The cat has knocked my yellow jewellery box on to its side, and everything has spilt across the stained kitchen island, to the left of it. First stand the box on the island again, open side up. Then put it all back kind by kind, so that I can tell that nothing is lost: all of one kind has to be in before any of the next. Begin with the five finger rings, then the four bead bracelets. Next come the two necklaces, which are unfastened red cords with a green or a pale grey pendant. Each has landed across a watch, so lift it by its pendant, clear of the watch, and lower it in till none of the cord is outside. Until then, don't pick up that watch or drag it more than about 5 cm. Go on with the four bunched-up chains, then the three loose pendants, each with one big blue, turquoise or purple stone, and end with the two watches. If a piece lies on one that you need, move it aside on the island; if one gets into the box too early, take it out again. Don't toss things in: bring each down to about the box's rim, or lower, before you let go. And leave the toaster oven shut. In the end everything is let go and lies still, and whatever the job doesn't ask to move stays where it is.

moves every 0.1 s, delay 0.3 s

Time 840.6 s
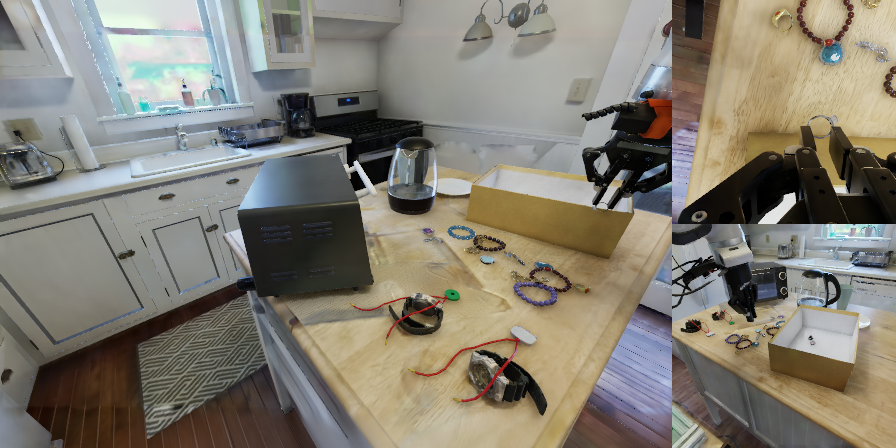C528 R625556370498599516422489561018e639435256

R520501539500487498490
R518502536500489498490
R520504540500488497490
R520504542500487496490
R522503547501485495490
R518503539501488496490
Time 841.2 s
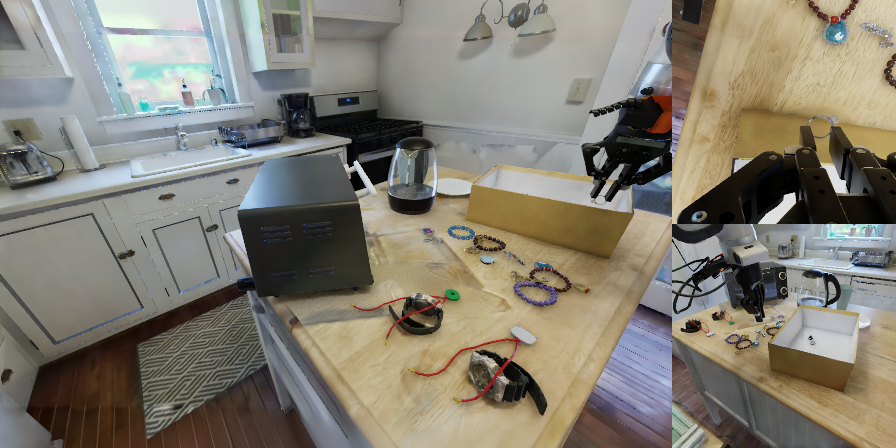C528 R630555378497599515415489551018e640435264

R519504541501488496490
R520505543500487495490
R523505547501485495490
R519505539500488496490
R517516536500487496490
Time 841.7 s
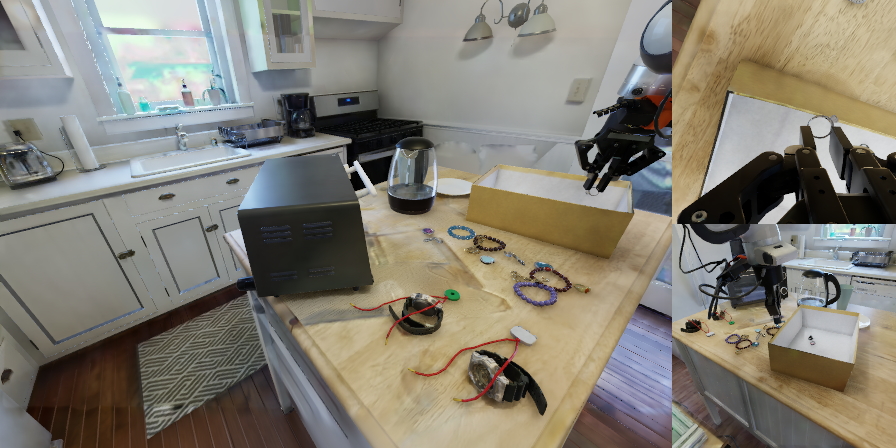C528 R637555389498599515408492538018e641435275

R515525534500486495490
R515531534500485495490
R512527529501488496490
R508528523501491497490
R504526516501493497490
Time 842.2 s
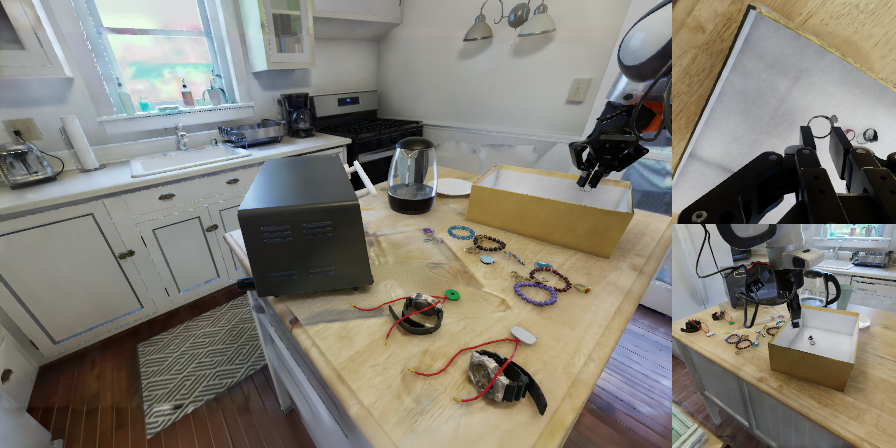C528 R643559401498599515403495522018e642437288

R501524512501494498490
R500521510502495498490
R500517510502496498490
R500514509502497498490
R500511509502497498490
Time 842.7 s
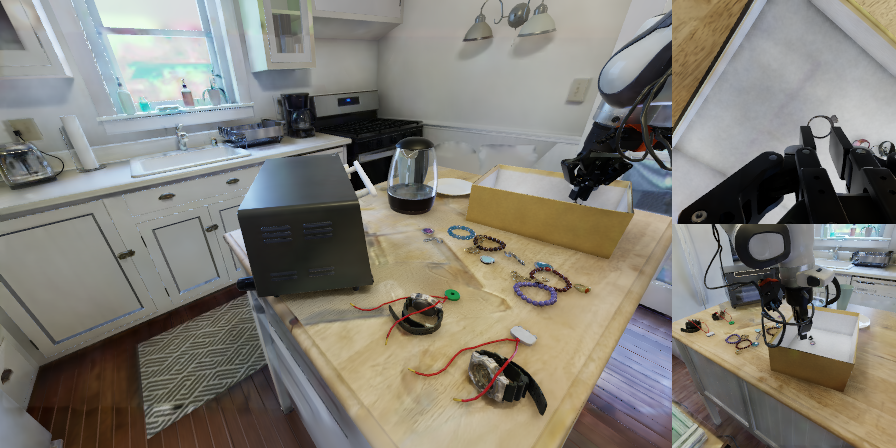C528 R646569405499599513401497512018e643441298

R500510509502497498490
R500510508502497498490
R501511508502498498490
R501508508502498498490
R501506508503498498518
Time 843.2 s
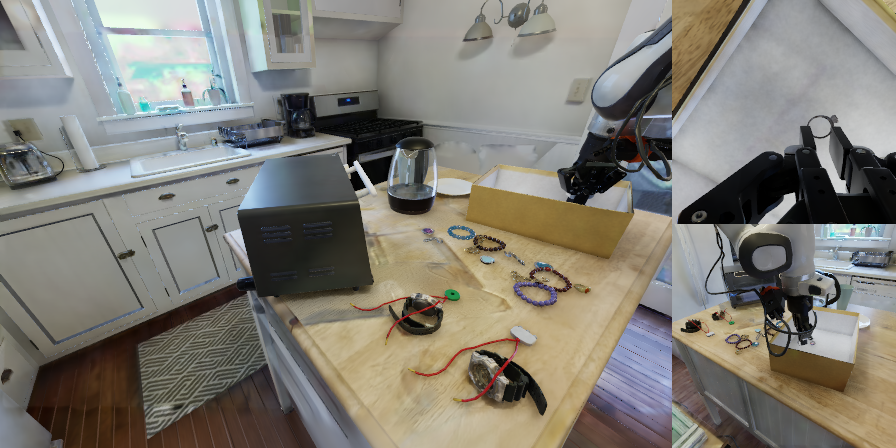C528 R646574406499599512400498509018e643442302

R501503508503499498518
R500501507503499498518
R500501507502499498510
R500500507502499498500
R500501506
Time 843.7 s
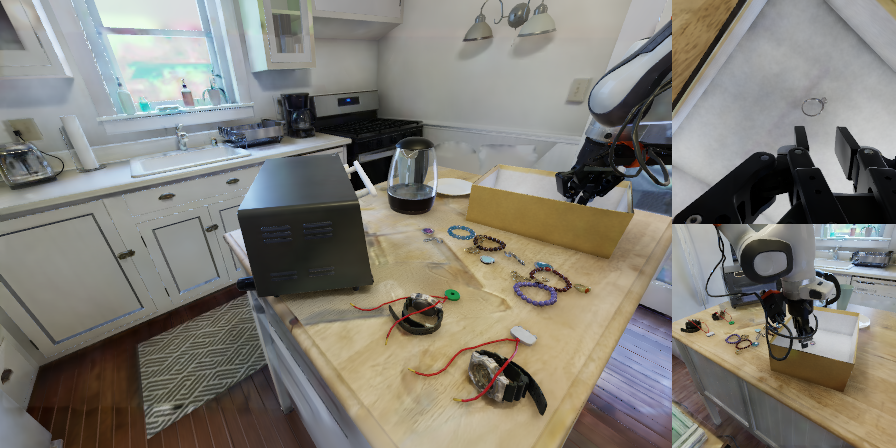C528 R646576406499599512400498508031e643443303

R499501504
R499501502
hold
hold
hold
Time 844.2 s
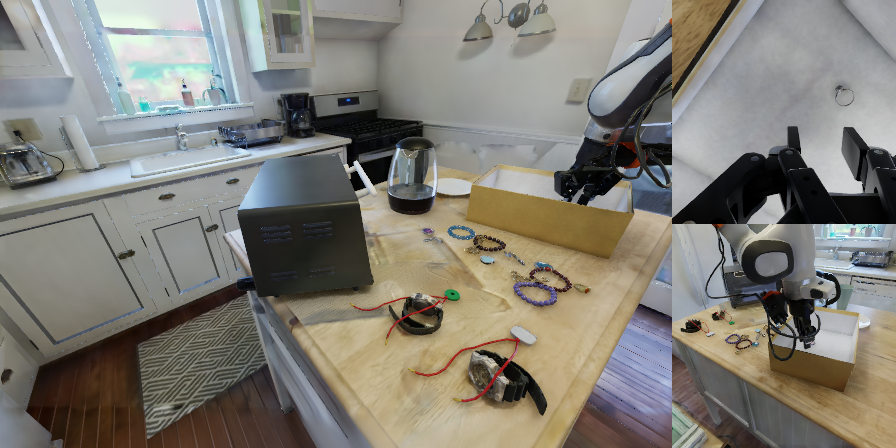C528 R646577407500599514400499506037e643443304

hold
hold
hold
hold
hold
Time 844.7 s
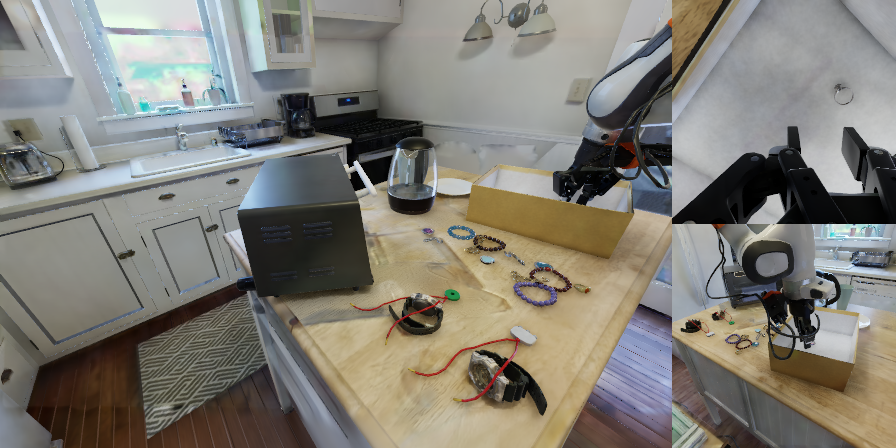C528 R646577408500599514400499507037e643443304

R497476494501497500500
R494453488501495500500
R485441470501489499500
R477438450500483499500
R473457438499482499500
R472477433499483499500
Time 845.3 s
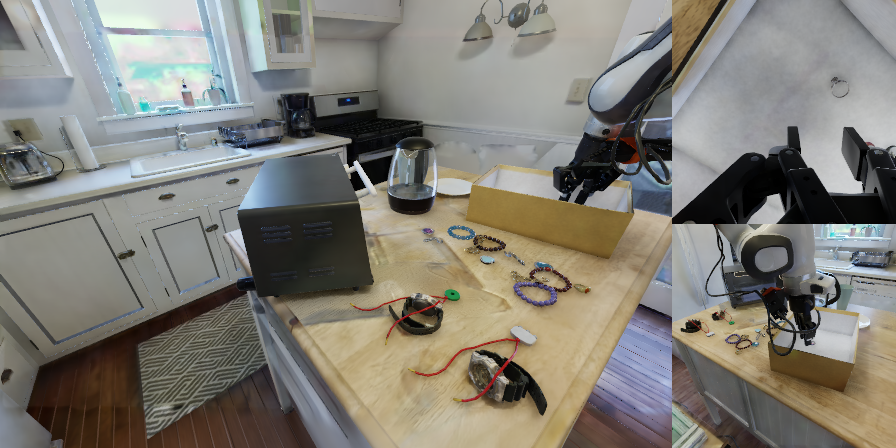C528 R645572408501599515400500506037e642442301

R474493434499484499500
R481500446499487499500
R482505450500487499500
R482508453501486499500
R480511451501485499500
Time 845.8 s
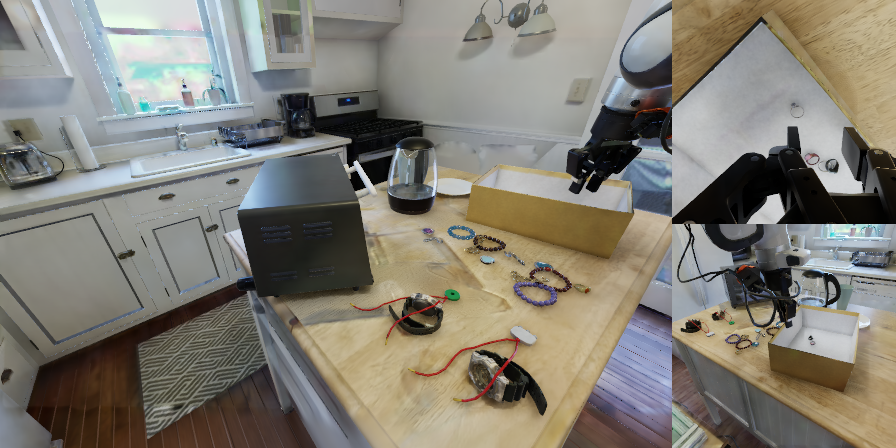C528 R636559392499599515401501489037e641436281

R483509458501488500500
R483510458502488500500
R482512458502487500500
R480516455502486500500
R483513461502488500500
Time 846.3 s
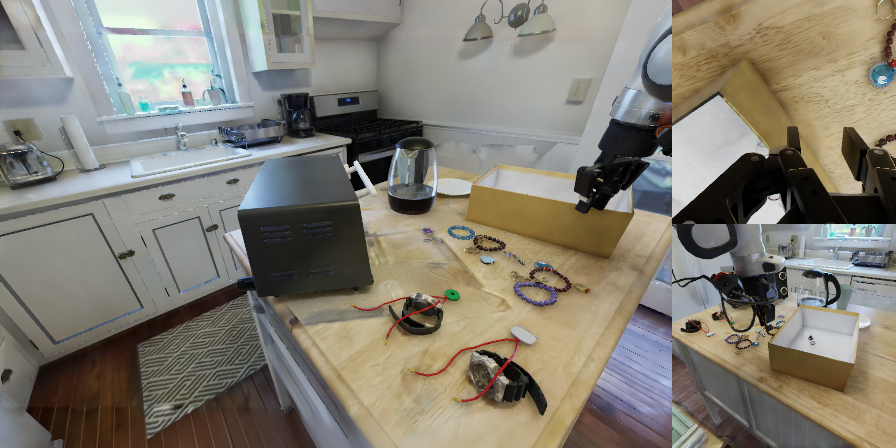C528 R629564378499599514403502476037e641435272

R484516462502488500500
R484518462502487500500
R483522459502486501500
R486518465502489501500
R489524471498491500500
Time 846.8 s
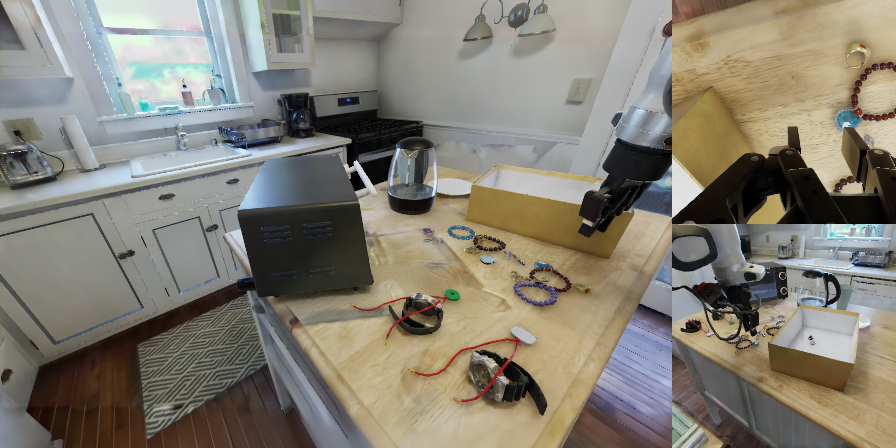C528 R623570366498599514407503463037e641435266

R493527477496494500500
R494530482494495499500
R494532486494495499500
R495528490495496500500
R496524494495497500500
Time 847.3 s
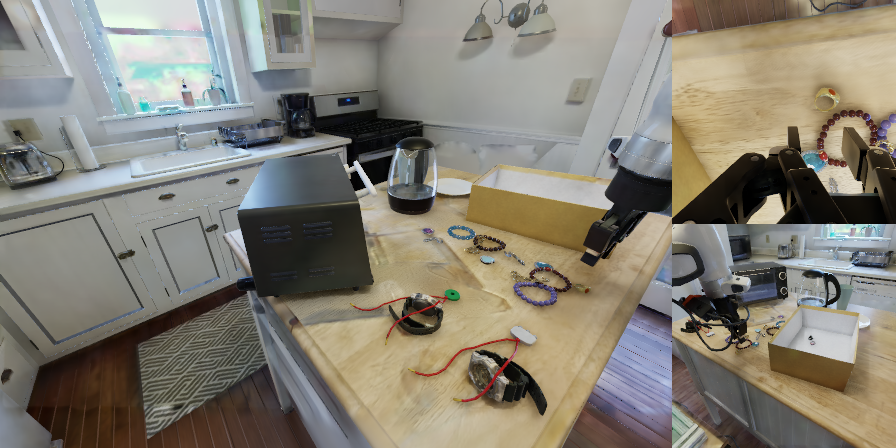C528 R618579355498599512411503454037e641435267

R497519498496497500500
R498513501497497500500
R498510501497497500500
R498509501498497500500
R499509501498497500500
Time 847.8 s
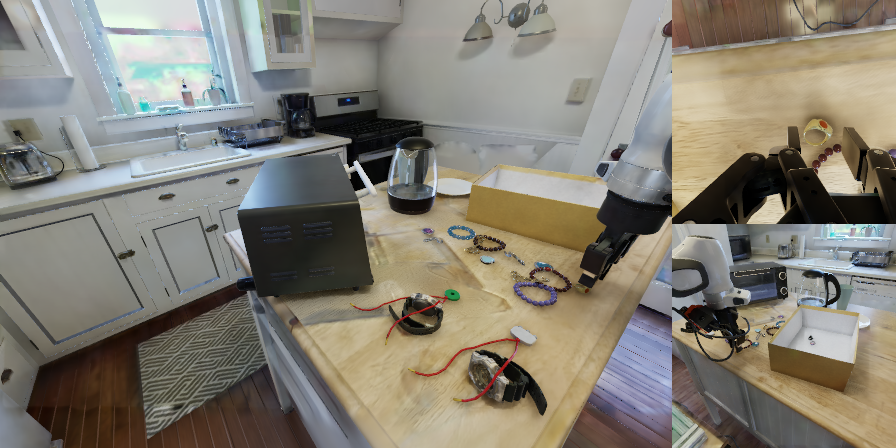C528 R617587352499600506412501452037e638435276

R499509500498498500500
R499508500498498500500
R499508501498498500500
R499507501498498500500
R500507501498498499500
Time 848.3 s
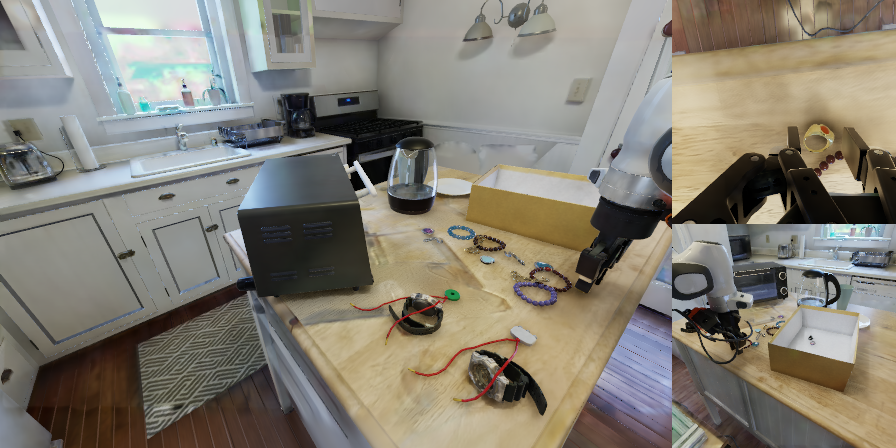C528 R617590352499600503412500452037e637436281

R500506500498498500500
R500505500
R500504500
R500502500
R501502499
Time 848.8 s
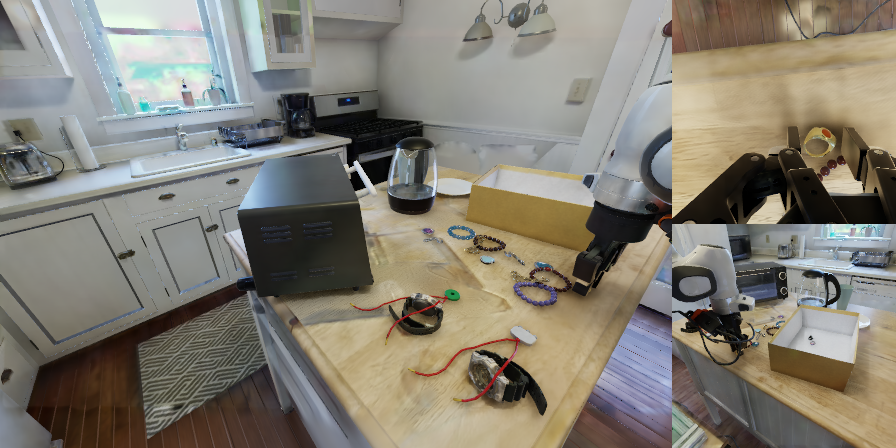C528 R617592352499600501413500451037e637437284

R501501499
hold
R501501499500498500463
R501500500500499500463
R501500500500499500467
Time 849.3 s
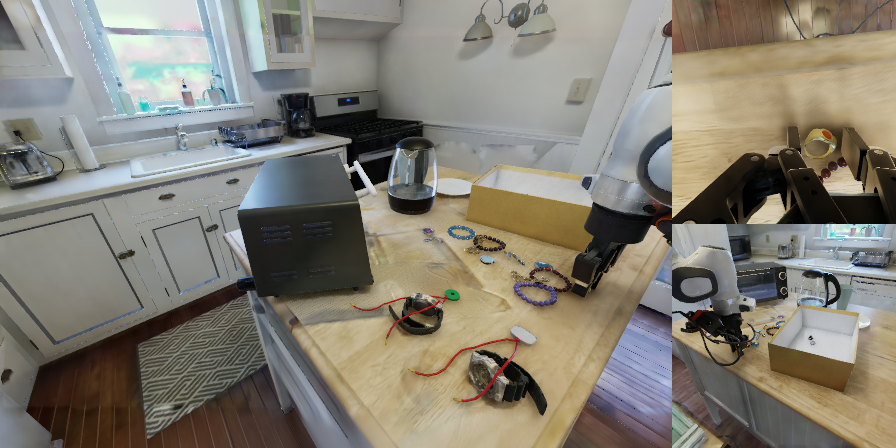C528 R617593352500600500413500451037e636437285

R502498498500499500477
R502498498499499500477
R502498498500499500477
R502498498
R502498498
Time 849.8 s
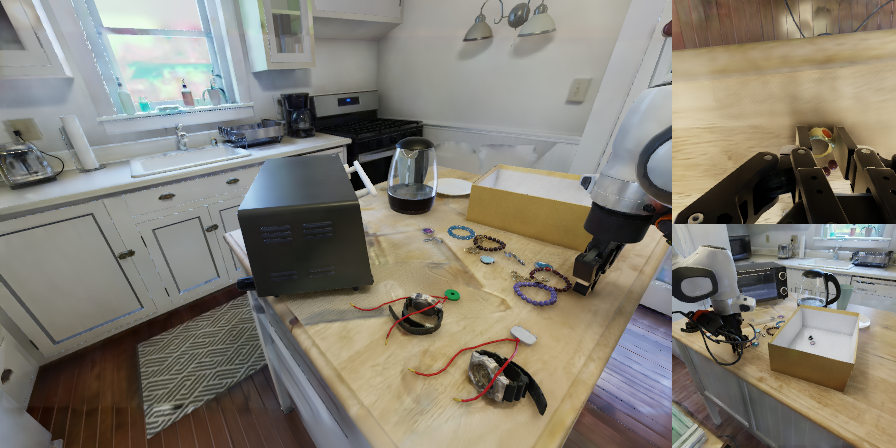C528 R617593352499600500413500450023e636437285

R502498498
R502498498
R502479499505500501490
R502459500511501503490
R505443504513501504490
R508433505514501504490
R514432509510500502490
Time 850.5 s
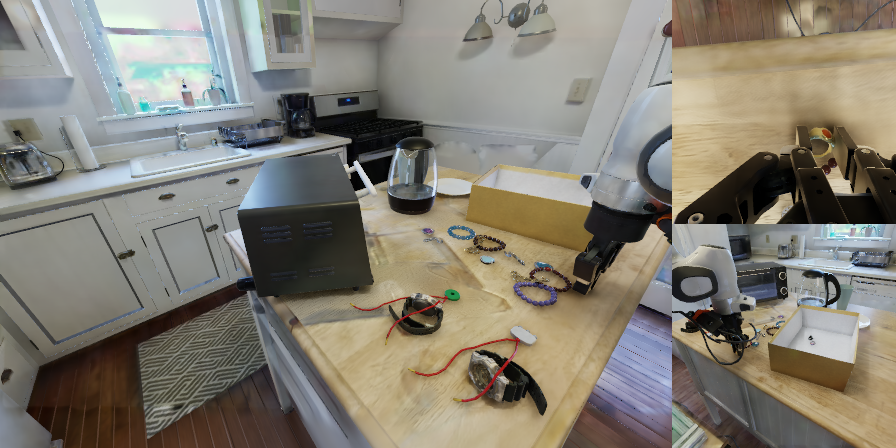C528 R617591353499600502414500450023e637437283

R518434513506500501490
R521438517
R522441523
R516459517
R510476510
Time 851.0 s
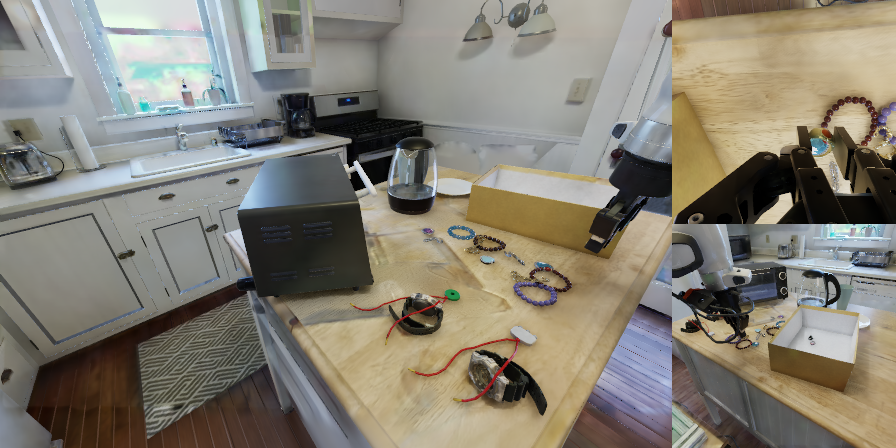C528 R620570359497599515413505450023e642435260

R505491503
R502498500
R502499499
R502499500
R502498500
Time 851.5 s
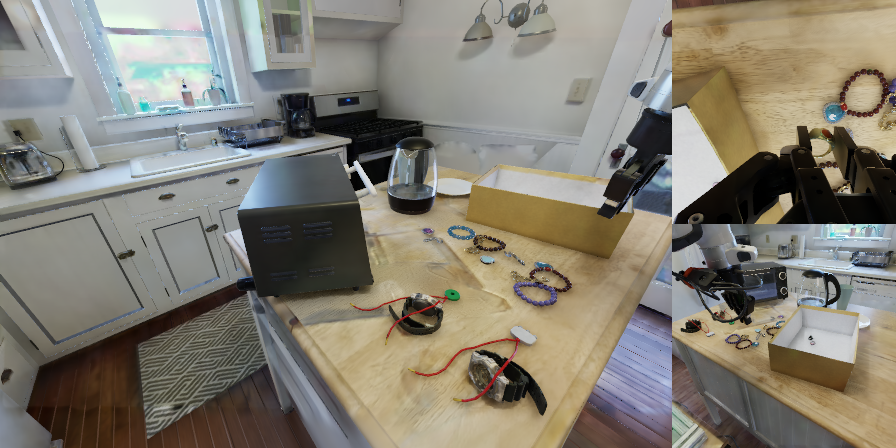C528 R624558364496599517413505450023e644436252

R501498501
hold
hold
hold
R498501500
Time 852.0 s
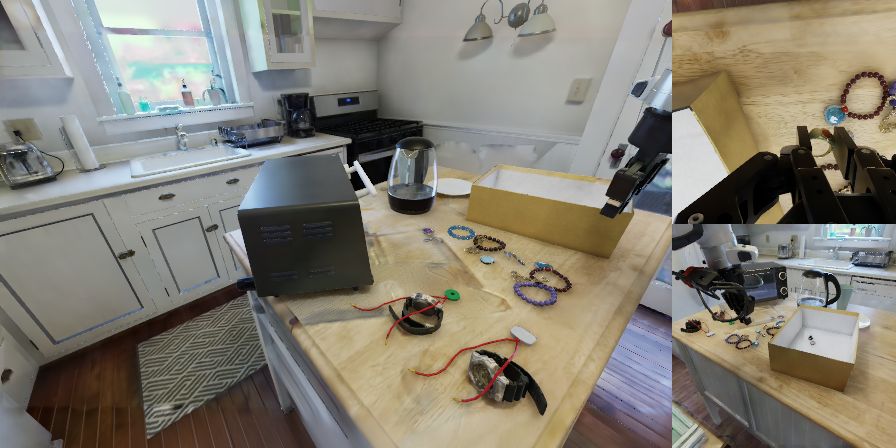C528 R625558364496599515413504450023e644436252

R498501500
hold
hold
hold
hold
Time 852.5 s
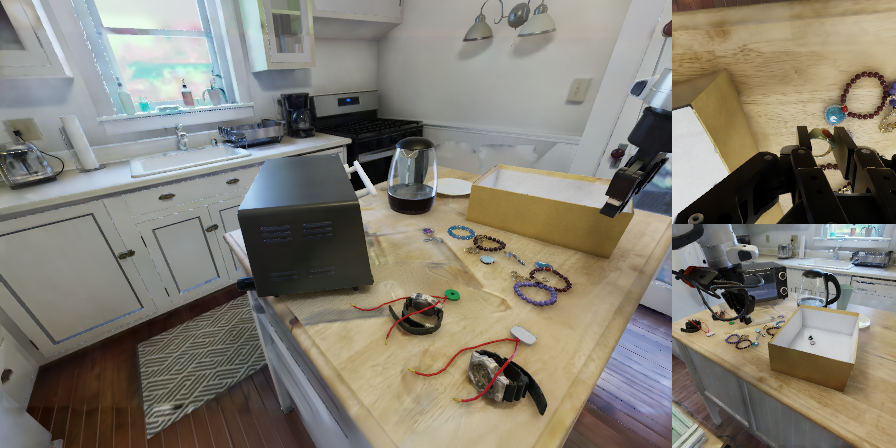C528 R625557364496599515414505450023e644436252

R509501512500500499490
R517501524
R524501534500499498490
R529502541
R531504545500498497490
R532505546500498497490
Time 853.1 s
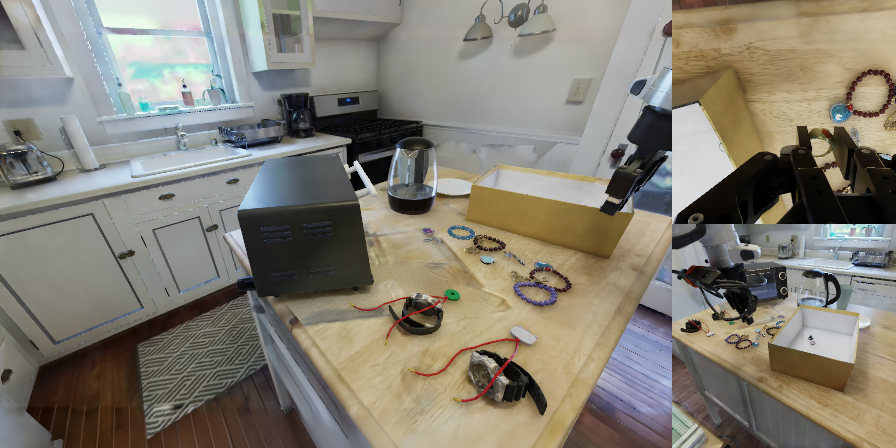C528 R628557368497599516414505450023e644436256

R531505547500497497490
R531505547501497498490
R530504546501497498490
R531506547501497498490
R530508547501497499490
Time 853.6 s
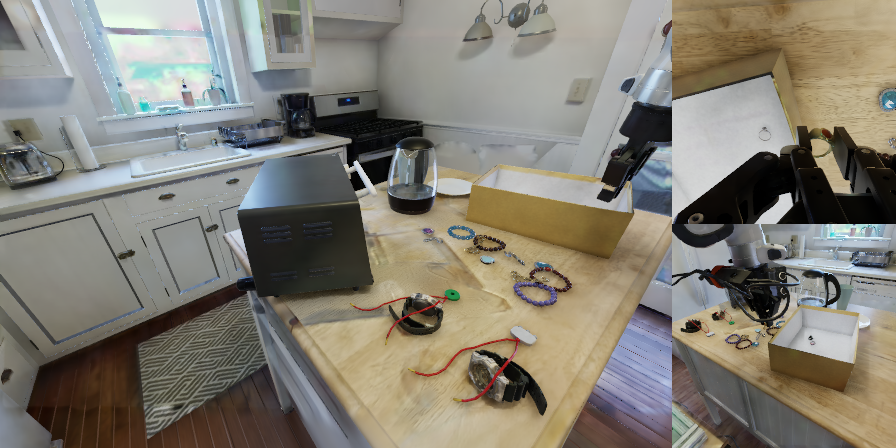C528 R637557380499599515414507449023e644435268

R529509546501497499490
R525520541501497499490
R520530537
R515535532
R509529524501498502490
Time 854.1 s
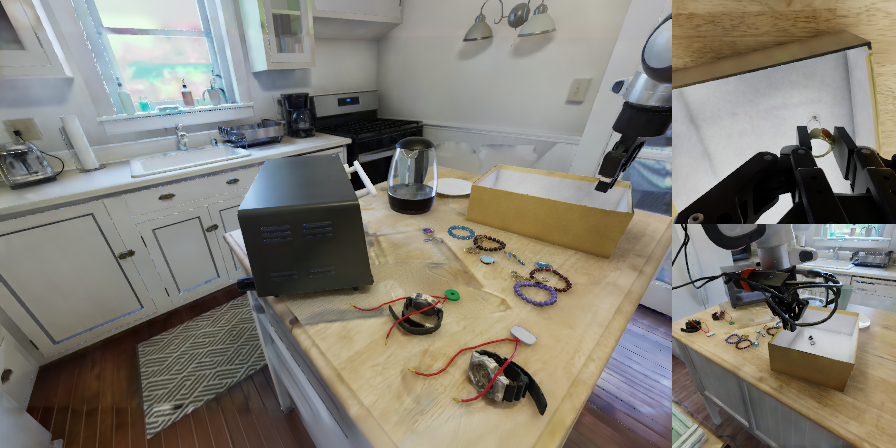C528 R648558395502599515416510446023e643436282

R505526518
R501523513
R500521509
R499519507
R499516506
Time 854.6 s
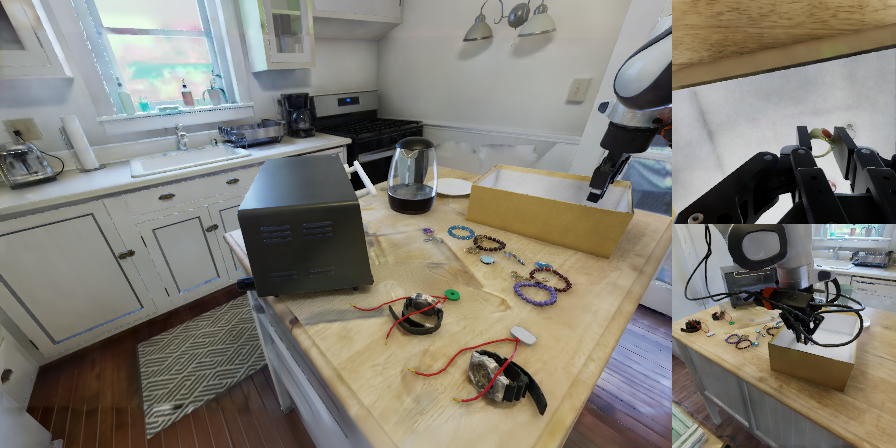C528 R654569402503599513418510444023e642440296

R499513506502500502490
R499511506
R499510506
R498510506502500502490
R498510506502500503490
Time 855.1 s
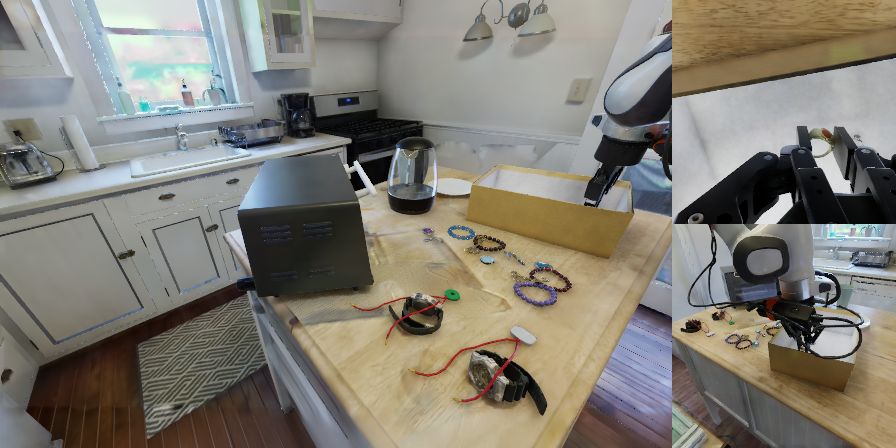C528 R654575403503599513418510443023e642442301

R498507506502500503514
R498505506502500503513
R498502506502500502513
R498501506503500502506
R498501505503500502500
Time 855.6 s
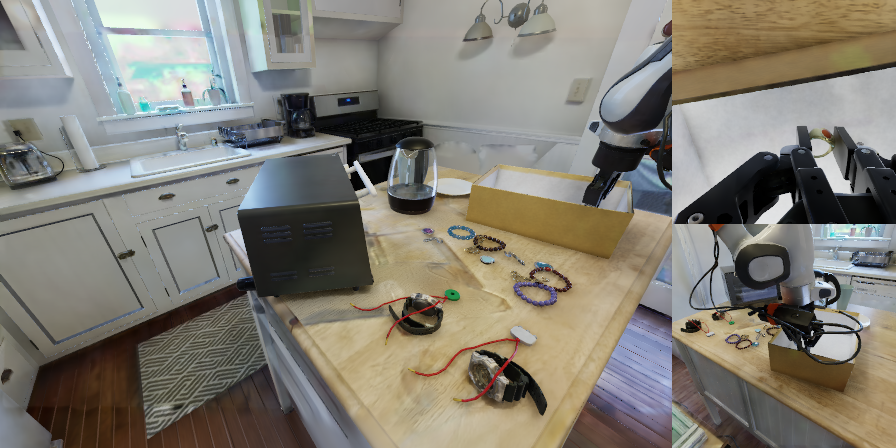C528 R654578403503599512418510443027e642443303

R498501505502500502500
R498501503502500502500
R498501502
R498501501
hold
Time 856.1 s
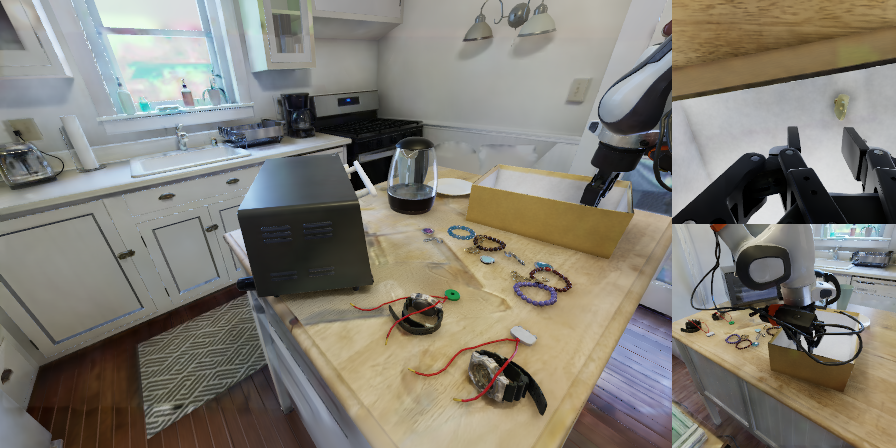C528 R654579404502599513418510443036e642443304

hold
hold
hold
hold
hold
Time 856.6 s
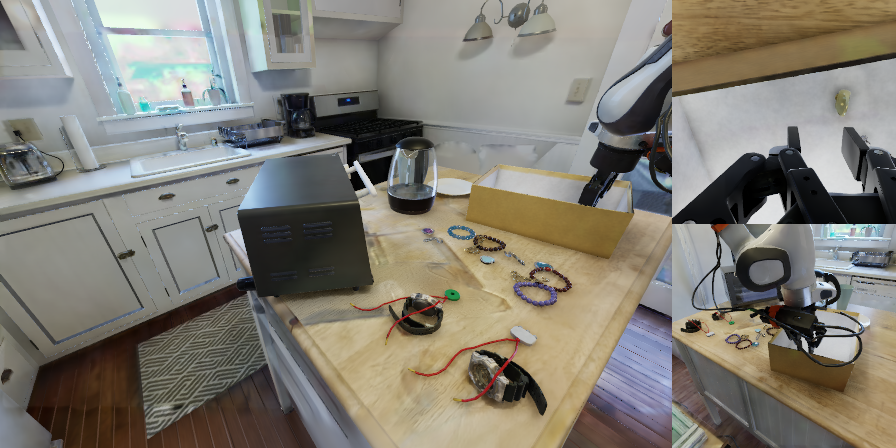C528 R653579405501599514418509443036e642443303

R497476496502500500500
R493452493504500500500
R480437481504499500500
R468431467502498501500
R460448456
R458468451
R461485451498500499500
R472494460497501499500
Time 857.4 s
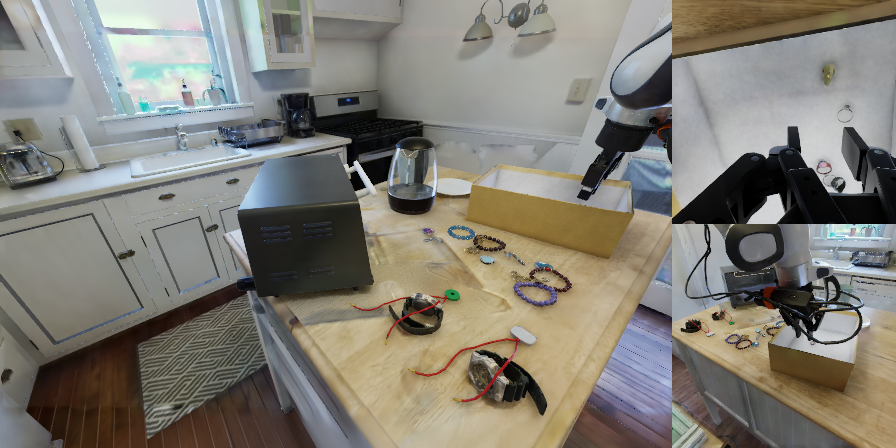C528 R648565404499598519419511442036e642439293

R474499463497501499500
R473501464497501499500
R469502462498500499500
R474500467
R473501467
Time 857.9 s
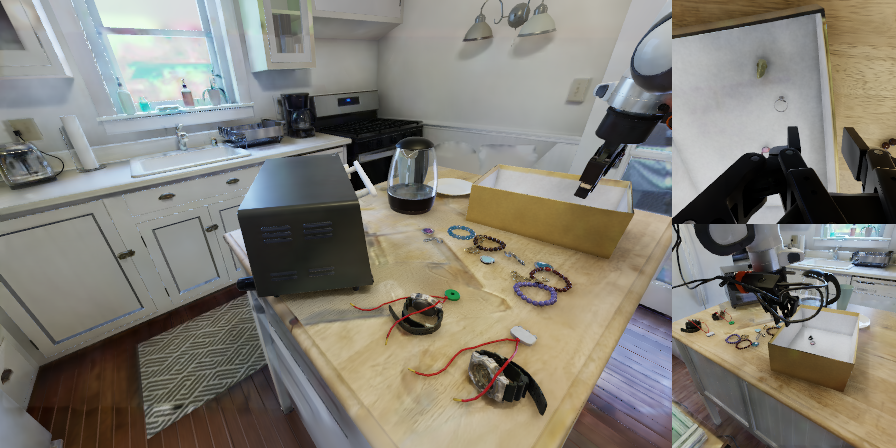C528 R635560391497598518420509440036e642435278

R472503468500501499500
R468506466500500500500
R474505472
R473506471
R471507470500501500500
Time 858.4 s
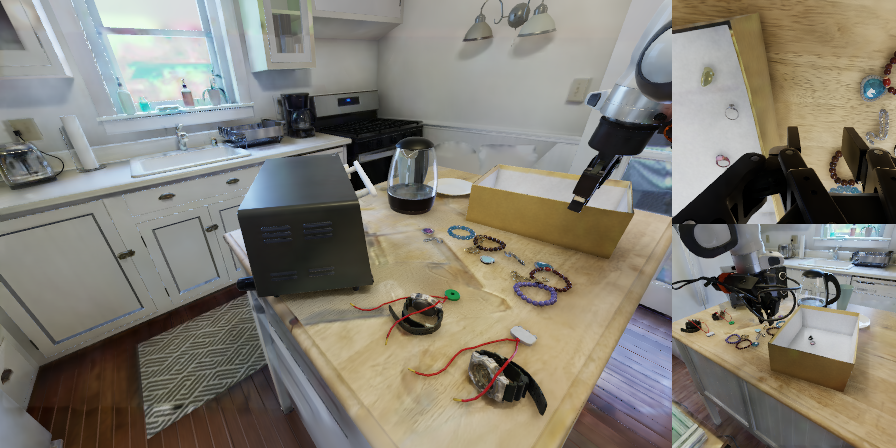C528 R624563380496599516421507438036e642435273

R467509468
R472506473500501501500
R472509473
R471511472500501502500
R467514469
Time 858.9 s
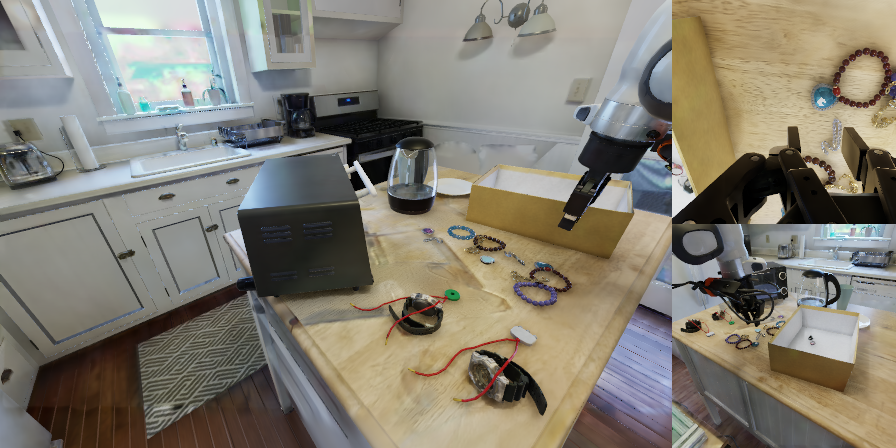C528 R613567370496599515423506437036e641435269

R472511474
R477519479497502500500
R483525484495502499500
R486530488493502498500
R487531491493502498500
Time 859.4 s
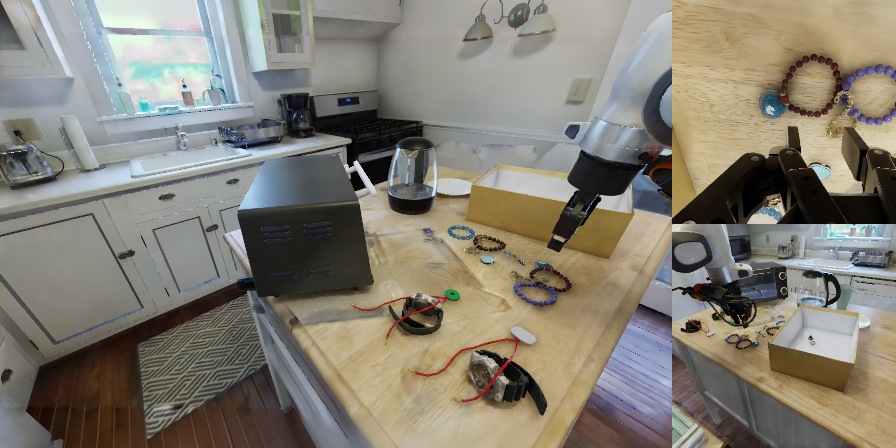C528 R603572361494599514424505435036e639435269

R487526495494503499500
R488521499495503499500
R490517502495503498500
R491514503496502498500
R492512503496502498500
